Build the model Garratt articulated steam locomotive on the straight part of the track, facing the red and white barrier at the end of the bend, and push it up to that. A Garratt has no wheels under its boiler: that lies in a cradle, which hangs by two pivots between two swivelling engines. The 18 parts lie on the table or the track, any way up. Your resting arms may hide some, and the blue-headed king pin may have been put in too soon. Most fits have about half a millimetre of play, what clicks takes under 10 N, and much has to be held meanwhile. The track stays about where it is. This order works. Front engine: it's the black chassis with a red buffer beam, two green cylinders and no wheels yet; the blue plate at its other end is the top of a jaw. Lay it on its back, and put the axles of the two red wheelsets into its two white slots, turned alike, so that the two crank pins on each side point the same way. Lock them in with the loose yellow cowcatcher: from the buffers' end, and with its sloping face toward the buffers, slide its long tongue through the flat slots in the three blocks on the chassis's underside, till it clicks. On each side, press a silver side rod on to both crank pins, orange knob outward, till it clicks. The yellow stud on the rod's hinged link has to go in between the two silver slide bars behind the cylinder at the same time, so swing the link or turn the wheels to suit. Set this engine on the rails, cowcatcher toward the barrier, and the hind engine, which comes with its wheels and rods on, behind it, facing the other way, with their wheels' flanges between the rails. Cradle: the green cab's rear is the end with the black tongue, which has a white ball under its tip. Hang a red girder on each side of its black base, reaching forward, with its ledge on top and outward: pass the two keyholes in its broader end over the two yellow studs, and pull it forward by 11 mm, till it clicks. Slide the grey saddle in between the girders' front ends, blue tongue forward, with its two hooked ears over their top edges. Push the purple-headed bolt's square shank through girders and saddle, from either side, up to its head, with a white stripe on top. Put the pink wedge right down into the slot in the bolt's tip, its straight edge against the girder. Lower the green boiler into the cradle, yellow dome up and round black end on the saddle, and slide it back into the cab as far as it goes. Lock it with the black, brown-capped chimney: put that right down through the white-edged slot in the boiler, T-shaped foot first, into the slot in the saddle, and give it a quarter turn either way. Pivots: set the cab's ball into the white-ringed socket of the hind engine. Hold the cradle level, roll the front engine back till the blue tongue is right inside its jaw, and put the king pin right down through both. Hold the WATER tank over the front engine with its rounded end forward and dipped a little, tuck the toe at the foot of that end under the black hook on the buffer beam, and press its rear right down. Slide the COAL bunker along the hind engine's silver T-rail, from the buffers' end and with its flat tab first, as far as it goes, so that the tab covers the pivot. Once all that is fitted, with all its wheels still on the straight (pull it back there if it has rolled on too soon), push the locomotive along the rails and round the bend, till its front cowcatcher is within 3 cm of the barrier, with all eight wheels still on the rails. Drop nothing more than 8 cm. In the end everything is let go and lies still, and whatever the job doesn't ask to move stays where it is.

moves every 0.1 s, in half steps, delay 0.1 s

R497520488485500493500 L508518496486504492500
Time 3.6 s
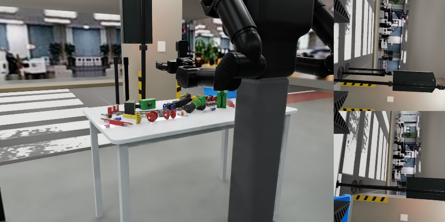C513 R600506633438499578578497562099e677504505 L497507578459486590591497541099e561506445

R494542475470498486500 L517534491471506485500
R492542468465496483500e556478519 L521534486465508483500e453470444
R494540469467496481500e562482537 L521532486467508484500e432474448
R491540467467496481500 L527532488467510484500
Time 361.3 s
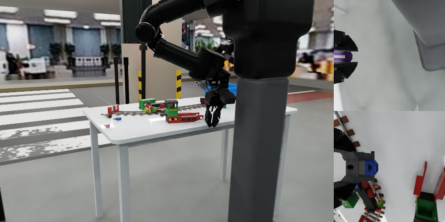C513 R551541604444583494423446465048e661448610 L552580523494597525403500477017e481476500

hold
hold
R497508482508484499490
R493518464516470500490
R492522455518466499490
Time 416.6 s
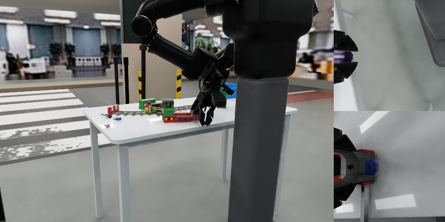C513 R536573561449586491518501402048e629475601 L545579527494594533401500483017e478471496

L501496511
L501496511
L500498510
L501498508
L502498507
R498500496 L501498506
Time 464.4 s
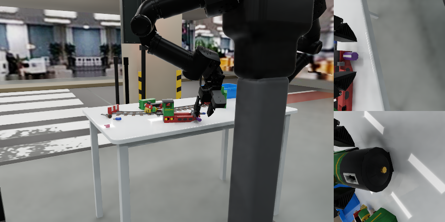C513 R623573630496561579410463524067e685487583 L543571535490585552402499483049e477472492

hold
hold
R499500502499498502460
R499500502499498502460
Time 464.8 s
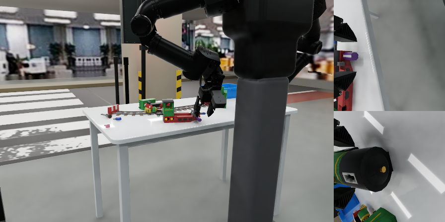C513 R623574630496561579410463523064e685488583 L543571535490585552402499483049e477472492

R502498501500500500460
R500500500500500500460
R500500500500500500460
R500500500500500500460
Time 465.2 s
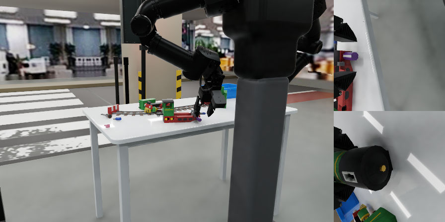C513 R623574630495561579410463523050e686487583 L543571535490585552402499483049e477471491

hold
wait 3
R497472498 L457494496498516499512
R495442496498498499490 L413488490497532498512
R478430480494488495490 L381480492499536502521
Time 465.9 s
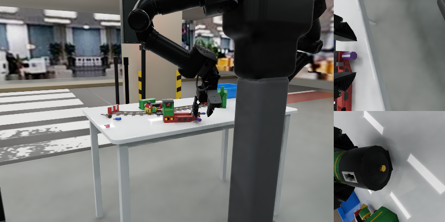C513 R623570629496562578410464523050e687485583 L539570533497586551400502492054e475465485

R461432459489478491490 L386478496500536500515
R447436442485472490490 L406482502500526503519
R466460465491482495490 L424484508502518501513
R464460461489482494490 L415482507501526498509e479400571
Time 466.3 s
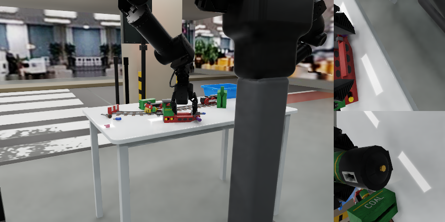C513 R616558622489568572405472512050e692476586 L521568530511587549401503516074e475446460

R458454443486474486490 L384482494499536502500e479378596
R439436436484468488490 L370486486496540505500
R441440440483466486490 L382486485496538502500
R438442443483466489490 L381484489499536502500
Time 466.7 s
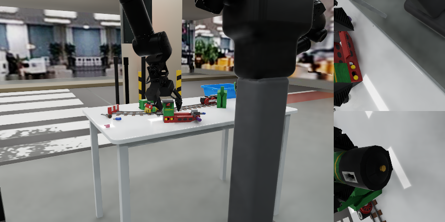C513 R608550609484578561402483496050e693470589 L502564528526587543409507541081e473430472

R440456457486468492490 L408488500502532501500
R442472467489468494490 L433492510503530500500
R438484471491466495490 L464494532508536493500
R438488471490464497490e463476534 L477498545511540493500
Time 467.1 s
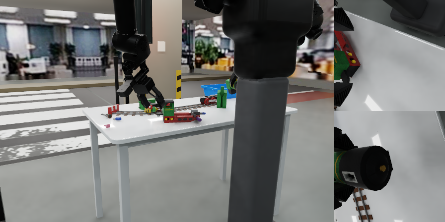C513 R596544599477586547404489474050e689465594 L487562528538586535423508564081e473429474

R434490473488460498490e463472534 L490500554512538492500
R438492476491460498490 L499502556513536490500
R438492476493462499490 L504504552513536490500
R440492475493462499490 L505504548512536492500
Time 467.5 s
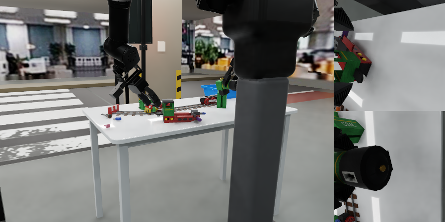C513 R584543592468590530415487449050e681461600 L487561538554579529445507583081e471439479

R440492475491462498490 L505504548509536492500
R439492477491464498490 L507506546509536492500
R435492476492462501490 L503506544511532493500
R434494473490460500490 L502506535508528493500
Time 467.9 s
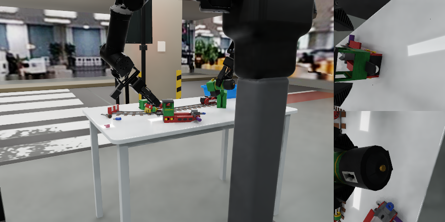C513 R572543584463592513432483428050e670458606 L489561548565573518470504595081e472449494

R441494478492462501490e428470522 L500506528507520495500
R444494483492466504490e435472517 L501504524505516497500
R446506477493468505490 L498504512503510500500
R438516468494466508490 L498502509
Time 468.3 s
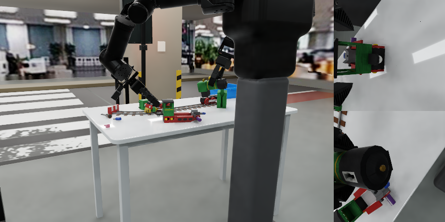C513 R558542577460591493458475413050e654454610 L490562553570570511484501599081e475459502

R429528461494464511490 L498500503
R424538460493464512490
R427546454491466511490
R428548455491466511490
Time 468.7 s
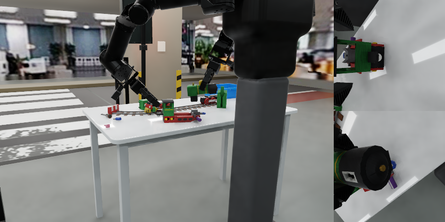C513 R544548569456587479483468407050e641456610 L490562553570570511484500599081e475459503

R430544457493468512490
R436542462494472511490e422514476
R453532470494478508490e439510480
R465524483496484505490
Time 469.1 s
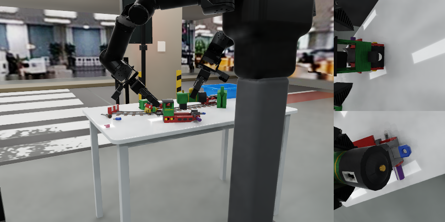C513 R531556559455581463508462408050e625461606 L490562553570570511485500599081e475459503

R478514495498492503490
R488508493
R495502496
R498500496
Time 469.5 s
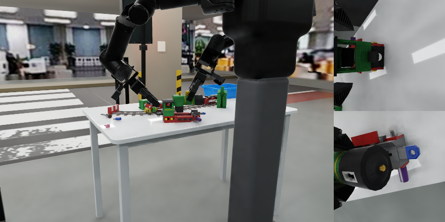C513 R527559558456580460513461409050e620462604 L490562553570570511485500599081e476459503

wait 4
L516514503
L530526504
L534528499
L524522496
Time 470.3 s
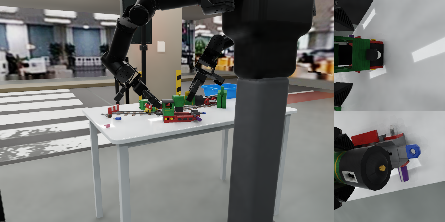C513 R527559558456580459513461409050e620462604 L494566554570570512485499599081e476460504

L518520497
L517516498
L514514498
L510510498
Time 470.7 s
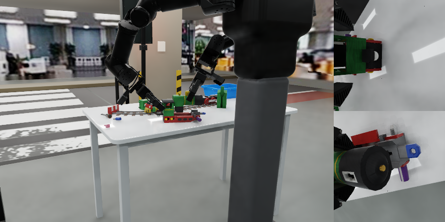C513 R527559558456580459514461409050e620462604 L497569555570570511485499599081e477462505

L508510496
L510512498
L511512499
L507508498
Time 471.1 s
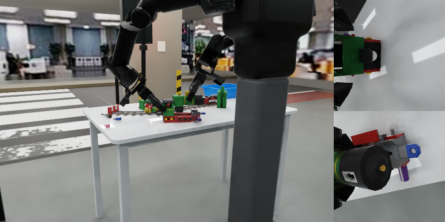C513 R527559558456580459514461409050e620462604 L499570555570570511485500599081e477462506

L502504497
L502504497
L501502498
hold
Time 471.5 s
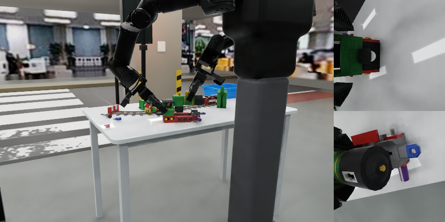C513 R527559558456580459514461409050e620462604 L500571555570570511485500599081e478463507

hold
hold
L500502497500502500460
L501500498500502500460
L500500500500500500460
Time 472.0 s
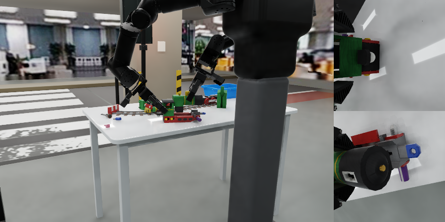C513 R527559558456580459514461409050e620462604 L500571554570570511485500599069e478463507

L499500502500500500460
L499500502500500500460
L499500502500500500460
hold
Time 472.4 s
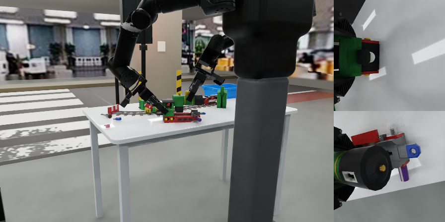C513 R527559558456580459514461409050e620462604 L500572554570570510485500599062e478463507

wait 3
R501506498
R501512498500498503490
R503516500
R504516498
R503510500
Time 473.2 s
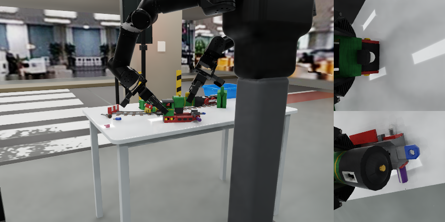C513 R527560557455579459515462409050e620463603 L500572554570570510485500599062e478463507

R503504500e504510498
hold
hold
hold
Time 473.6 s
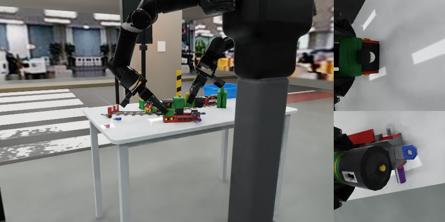C513 R527561557455579459515461409050e621465603 L500572554570570510485500599062e478463507

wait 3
R499508502
R499514502502502501490
R501518498
R502516497
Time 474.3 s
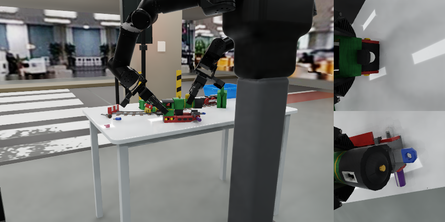C513 R527563558454579460514462408050e621466603 L500572554570570510485500599062e478463507

R504518498
R498516499
R498514499
R498512499e503520493
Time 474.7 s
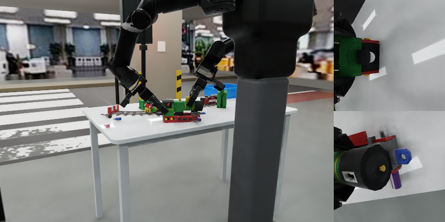C513 R527566558454580460514462409050e621468602 L500572555570570510485500599062e478463507

R498512499e503522493
R497508498
R498506499
hold
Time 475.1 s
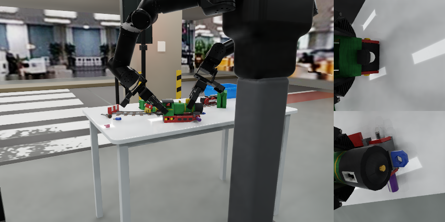C513 R527569558455580460514462408050e621470601 L500572555570570510485500599062e478463507

hold
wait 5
R497500500
R494500501500498497490
R493500499
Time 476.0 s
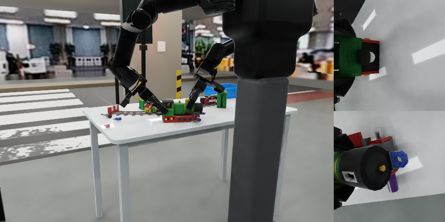C513 R527569558455580460514462409050e621471601 L500572555570570510485500599062e478463507

R494500501
R494500501
R494500501
R494500501e502512494
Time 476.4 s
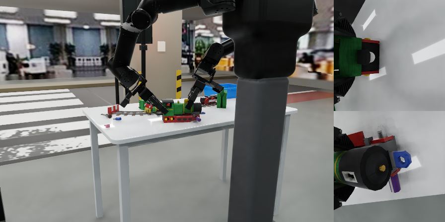C513 R525569557456580459515462409050e619471600 L500572555570570510485500599062e478463507

R494498501e502514494
R491498498
R493500499
R494500501
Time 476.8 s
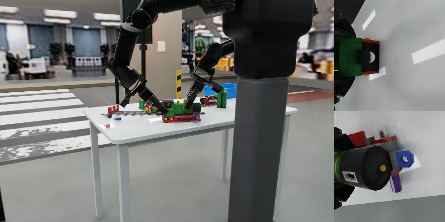C513 R524569557456580459515462409050e619472599 L499572554570571510485500599062e478463507

R494500501
hold
hold
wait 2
R497500500500500500508
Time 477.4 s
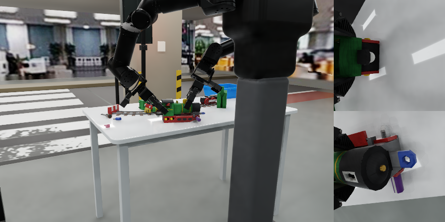C513 R524569557456580459515462409050e618472599 L499572554570570510485500599062e478463507

R496500499
R496500499
R494500498
R493500499500500497500
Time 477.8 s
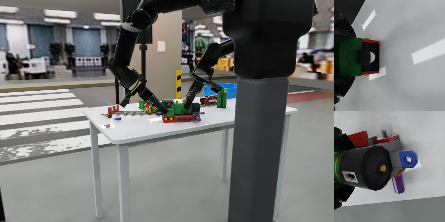C513 R523569557456580459515462409050e617473598 L499572554570570510485500599062e478463507

R493500499
R492498501e495510493
R490498500e496512492
R490498500
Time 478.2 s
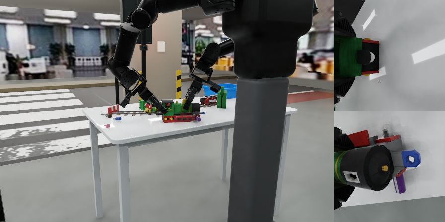C513 R522569557457581459514461409050e616473597 L499572554570570510485500599062e478463507

R494498501
R496498502
R496498502
R496498502
R496498502
R496498502
R496498502
R496498502
R496498502
R496498502
R496498502
R496498502
R496498502
R496498502
R497498500500500500490
R500500500
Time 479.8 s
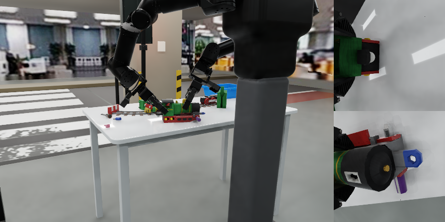C513 R522569557457581459514461409050e616474597 L499572554570570510485500599062e478463507

R500500500500500500514
R499500502500500500511
R500500500500500500508
L496500499
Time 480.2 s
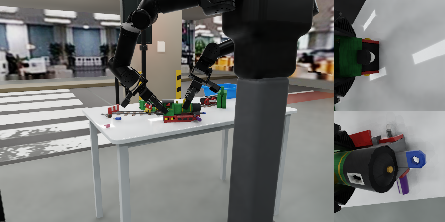C513 R522569557457581459514461409058e616474597 L500572555570570510486500599062e478463507

L496500499
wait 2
R506492505
R512482510
R518464522
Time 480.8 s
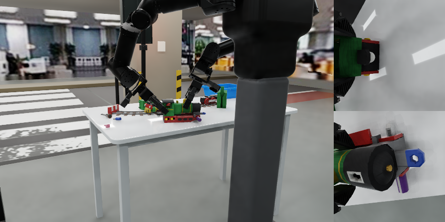C513 R523568557457581459514461409059e617472598 L500572554570570510485500599062e478463507

R523452526
R520452526
R518460522
R508478512
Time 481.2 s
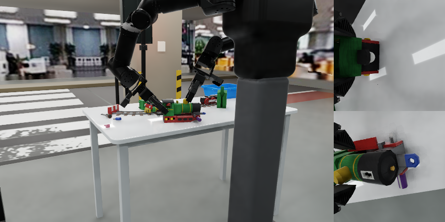C513 R527560561457581459514461409059e622469602 L500572554570570510485500599062e478463507

R502492504
hold
hold
hold
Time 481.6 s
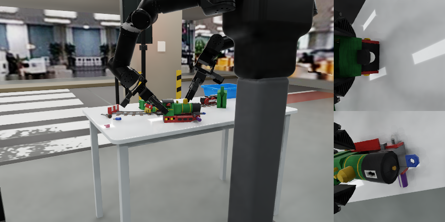C513 R528558562457581459514461409059e623468603 L500572554570570510485500599062e478463507

hold
R496518492502502501500
R493532487
R498532480499502502500
R494528488
R493526489
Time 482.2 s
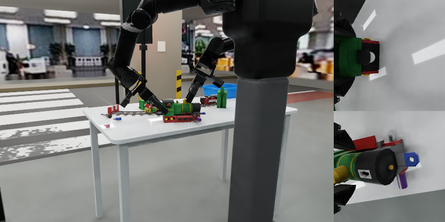C513 R526563560455580460513462408059e622471601 L500572554570570510485500599062e478463507

R493522489
R498514493
R498512496
R495514493
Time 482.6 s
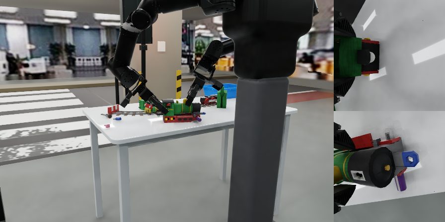C513 R525566559455580460513462408059e621473600 L500572554570570510485500599062e478463507

R493516492
R497514495
R498510496
R498510496
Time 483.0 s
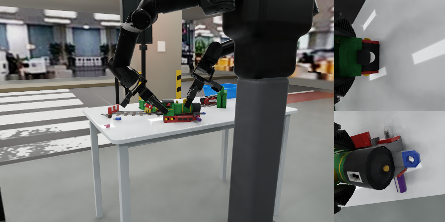C513 R524568558455580460513462408059e620474599 L500572554570570510485500599062e478463507

R498508496e501514493
R501506498e502514494
hold
hold
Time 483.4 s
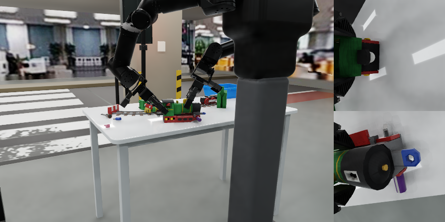C513 R523568557455580460513462409059e619475598 L500572554570570510485500599062e478463507

hold
hold
R502502501500500500460
R500502500500500500460
R500500500500500500460
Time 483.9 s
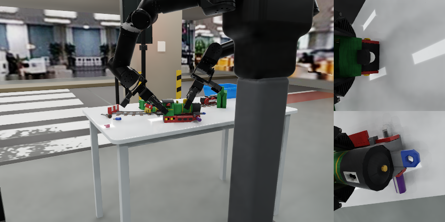C513 R523569557455580460513462409051e620476598 L500572554570570510485500599062e478463507

R500500500500500500460
R500500500500500500460
R500500500500500500460
hold
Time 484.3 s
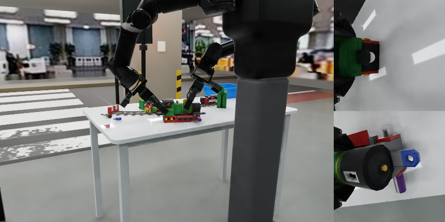C513 R523569557455580460513462409050e620476598 L500572554570570510485500599062e478463507

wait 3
R497500500500500500507
R496500499
R494500501
R494500501
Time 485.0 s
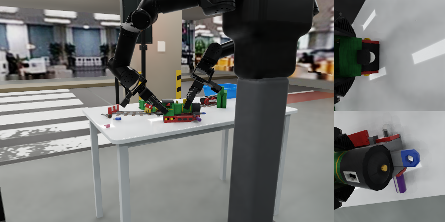C513 R523569557455580460513462409050e619476598 L500572554570570510485500599062e478463507

R493500499499498502500
R493500499
R492500501
R490498500
